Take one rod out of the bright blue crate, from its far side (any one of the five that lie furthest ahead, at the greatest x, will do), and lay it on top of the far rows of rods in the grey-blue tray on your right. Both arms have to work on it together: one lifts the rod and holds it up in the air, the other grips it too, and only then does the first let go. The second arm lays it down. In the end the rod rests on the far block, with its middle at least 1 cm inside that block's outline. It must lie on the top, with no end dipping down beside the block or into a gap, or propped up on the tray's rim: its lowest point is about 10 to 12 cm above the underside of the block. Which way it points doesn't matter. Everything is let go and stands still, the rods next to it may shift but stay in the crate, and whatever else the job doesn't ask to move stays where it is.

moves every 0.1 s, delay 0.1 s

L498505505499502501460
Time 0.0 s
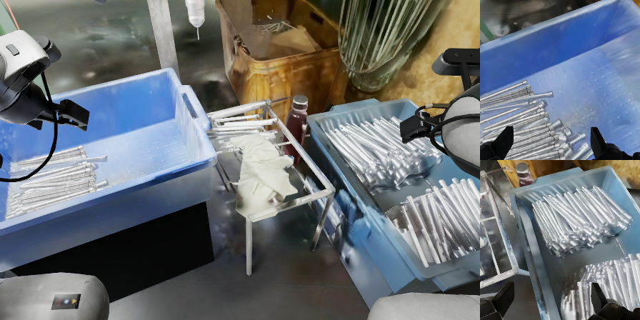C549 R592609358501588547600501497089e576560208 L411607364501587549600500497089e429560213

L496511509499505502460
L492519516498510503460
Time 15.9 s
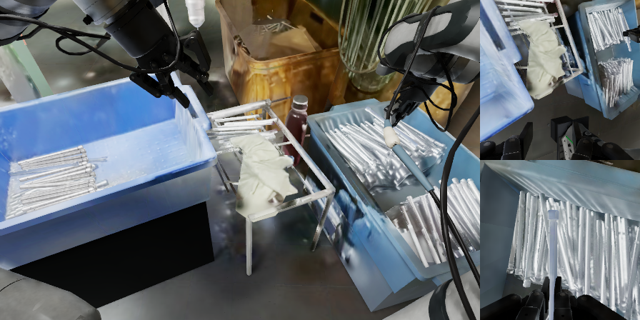C549 R604645408492599510585502552010e579535294 L482584359552585498585448497051e414538245

R519523514
R516521512
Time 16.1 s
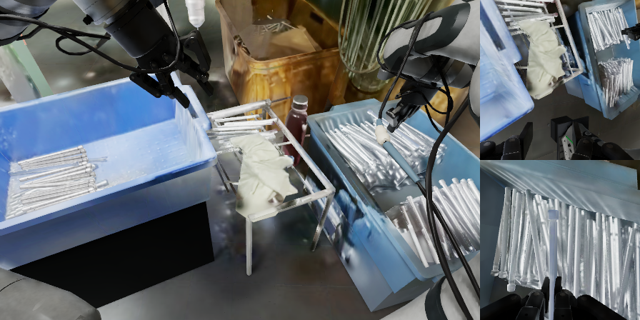C549 R608650411493599510585501553010e579537300 L482584359552585498585448497051e414538245

R513518510
R508513507
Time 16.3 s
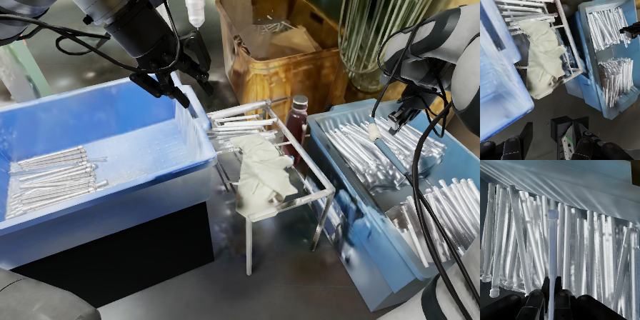C549 R611655413493599510585501553010e578539305 L482584359552585498585448497051e414538245

R506512505
R505510503
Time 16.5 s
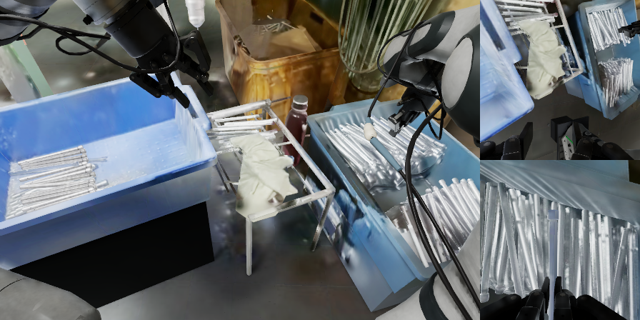C549 R613658415493599510585501553010e578540308 L482584359552585498585448497051e414538245

R504510503
R504509503
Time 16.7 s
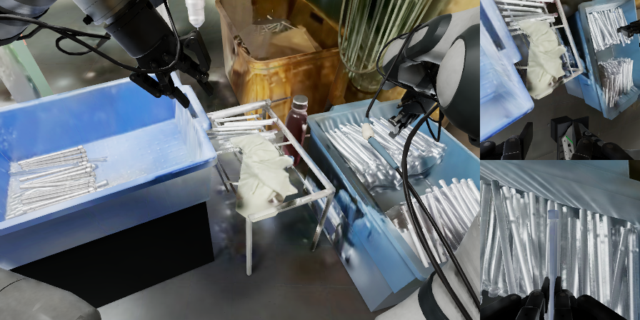C549 R614660415493599510585501553010e578541310 L482584359552585498585448497051e414538245

R504509503
R502505502
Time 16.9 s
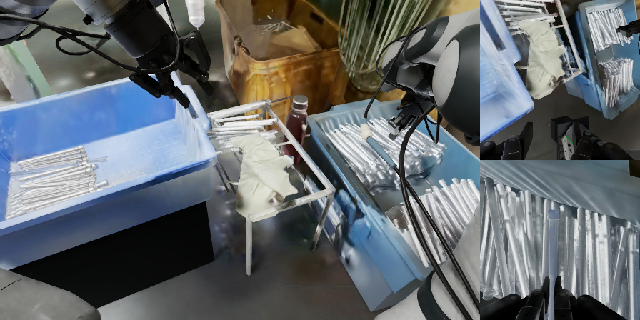C549 R615663416493599510585501553010e578542311 L482584359552585498585448497051e414538245

R502505501
R501505501
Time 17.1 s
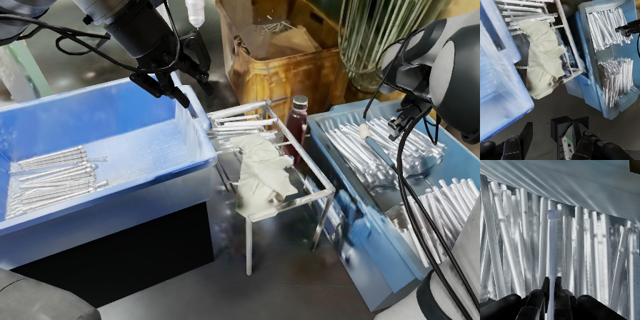C549 R615664416493599510585501553010e578543312 L482584359552585498585448497051e414538245

R503507501
R502507502
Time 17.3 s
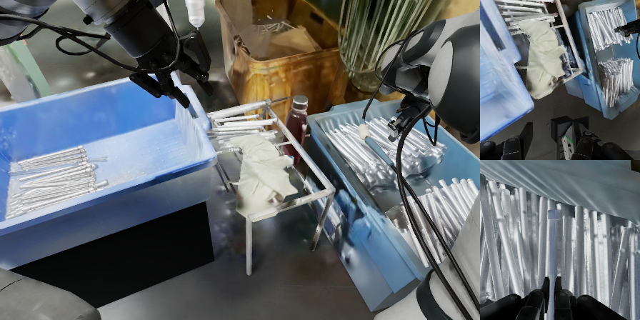C549 R615665416493599510585501553010e578543313 L482584359552585498585448497051e414538245

R501506502
R501506501
